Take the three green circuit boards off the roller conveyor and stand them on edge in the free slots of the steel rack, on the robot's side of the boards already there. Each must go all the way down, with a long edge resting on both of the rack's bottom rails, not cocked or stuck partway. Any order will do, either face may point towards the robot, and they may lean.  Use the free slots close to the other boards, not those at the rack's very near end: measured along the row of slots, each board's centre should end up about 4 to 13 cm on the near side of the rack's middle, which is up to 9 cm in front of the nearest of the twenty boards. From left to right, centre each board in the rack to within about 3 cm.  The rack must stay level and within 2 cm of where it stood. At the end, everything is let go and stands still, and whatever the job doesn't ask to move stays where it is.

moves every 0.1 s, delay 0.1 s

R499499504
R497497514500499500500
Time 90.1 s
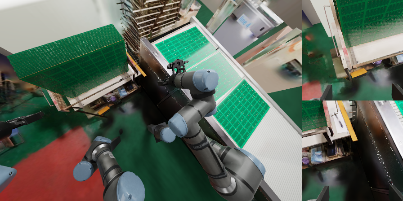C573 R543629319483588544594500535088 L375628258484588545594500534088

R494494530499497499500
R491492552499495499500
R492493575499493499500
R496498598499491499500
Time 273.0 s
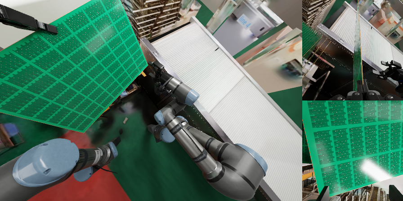C573 R513617333433529568480404522088 L426572329577553535563441450003

R499521510496496498500 L501501497509508511497
R499519510497497498500 L501501498509508511497
R499520510497497498500 L501501499510508511497
R499519509497497498500 L501501499509508510497
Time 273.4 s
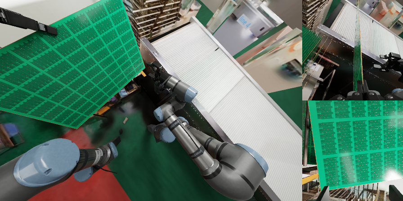C573 R513623336432533565478406525088 L427572328575557534564451442003

R499519510497497498500 L500501500510507510497
R499519510497497498500 L500501500510507510497
R499519510497496498500 L500501500510507511497
R499519509497497498500 L500502501510507510497
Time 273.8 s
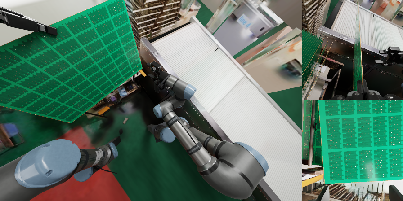C573 R512627338431536562476407527088 L426573328572560535565461434003

R499518509497497498500 L499503502510507510497
R500517508497497498500 L499503502509506509497
R500515508497497498500 L498503503509505508497
R500514507497497498500 L498503503508504507497
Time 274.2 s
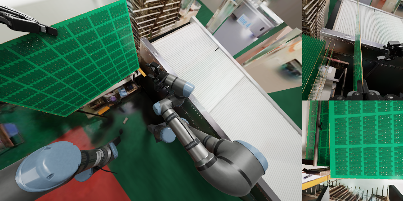C573 R512632340430539560473408528088 L426573328568563536564472428003

R500513507498498498500 L498503503507504506497
R499511506498498499500 L499502503506504505497
R499509505 L499502502505503505497
R499508504499499499500 L499502503505503504497
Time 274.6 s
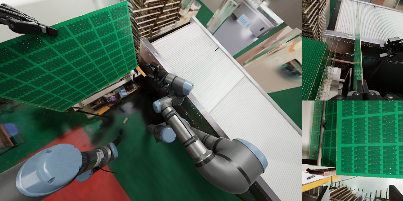C573 R512635341429541557471409530088 L425574329566565538563480425003

R500507504 L499502503505502504497
R500507504499499499500 L499502503505502503497
R500506504 L499502503504502503497
R500505503 L499502503504502503497
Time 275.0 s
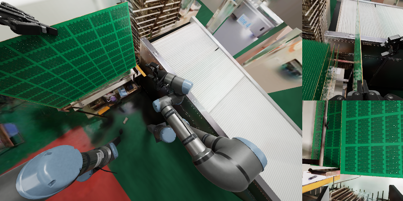C573 R512637342429542557471409530088 L425574329565565539562485423003

R500505503499499499500 L499502503504502503497
R500505503 L499502502503502502497
R500504503 L499502502503502502497
R500504502499499499500 L499502502503501502497
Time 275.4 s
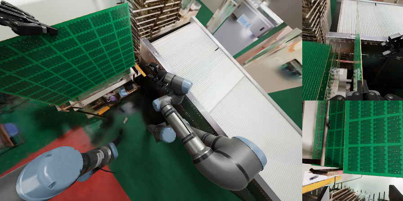C573 R512638343429543556470410531088 L424574330564565540561488422003

R500504502 L499502502503501502497
R499504502 L499502502502501502497
R499504502 L499501502502501502497
R499503502499499500500 L499501502
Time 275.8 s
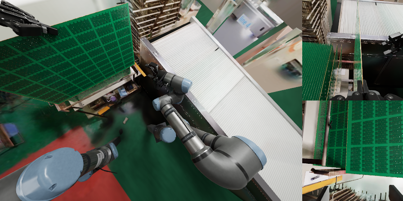C573 R512639343429544555469410531088 L424575331563565541561491421003

R500503502 L499501502502501502497
R500503502 L499502502502501501497
R500503502 L499502502503501501497
R500503502 L499501501503501501497
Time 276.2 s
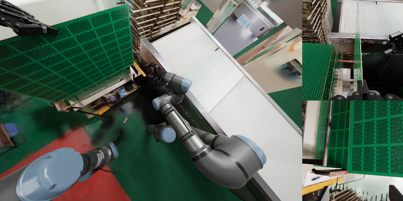C573 R512640344428544554469410532088 L424575331563566542560493420003

R500502502500499500500
R500501502
hold
hold
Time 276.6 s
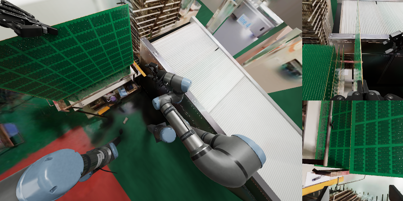C573 R512641344428544554469410532088 L424575331563565543560495420003

hold
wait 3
L496500505
L492500509
L488499513501499500497
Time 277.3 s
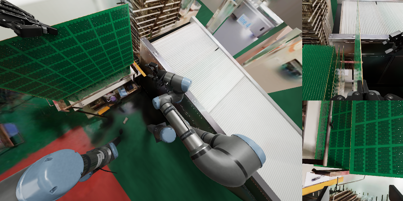C573 R512641344428544554469410531088 L423575332563565543560495420003

L485500516
L483499517502499499497
L485499515
L488504513
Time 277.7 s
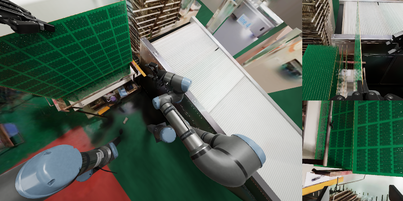C573 R512641344428544554469410531088 L420575335563564544560496420003

L491509510
L492513506
L493515502
L494513501
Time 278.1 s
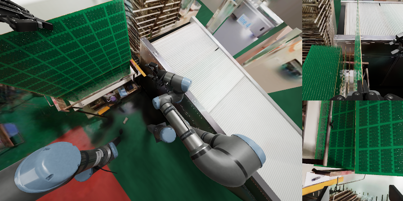C573 R512641344428544554469410531088 L417577337563564544560496420003

L495510498
L495509497
L496508497
L497508497
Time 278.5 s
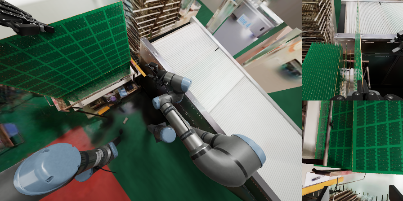C573 R512641344428544554469410532088 L416580337563564545560496420003

L497507497
L498507497
L497506497
L497506498
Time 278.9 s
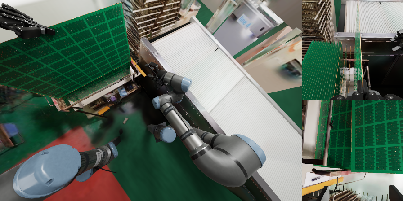C573 R512641344428544554469410531088 L416581336563564545560496420003

L496506499500501500497
L496506500
L496505501
L496505500
